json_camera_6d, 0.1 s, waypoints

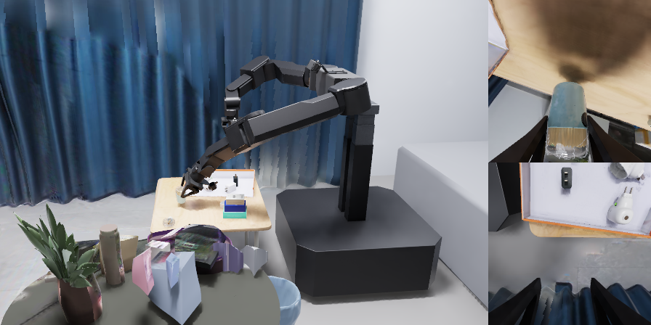R -54 -121 2141, 1 94 34, -99 4 -10, 52. L -254 124 1880, -63 68 38, 21 62 -76, 40. Camera 824, 0 -94 -34
{"right": {"position": [-0.054, -0.121, 2.141], "rotation": [0.105, 0.341, -0.934, -0.994, 0.043, -0.097], "gripper": 0.052}, "left": {"position": [-0.254, 0.124, 1.880], "rotation": [0.751, 0.394, 0.531, 0.209, 0.620, -0.756], "gripper": 0.040}}

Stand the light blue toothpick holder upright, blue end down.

{"right": {"position": [-0.054, -0.120, 2.141], "rotation": [0.103, 0.344, -0.933, -0.995, 0.040, -0.095], "gripper": 0.053}, "left": {"position": [-0.264, 0.118, 1.881], "rotation": [0.755, 0.508, 0.415, 0.115, 0.520, -0.846], "gripper": 0.000}}
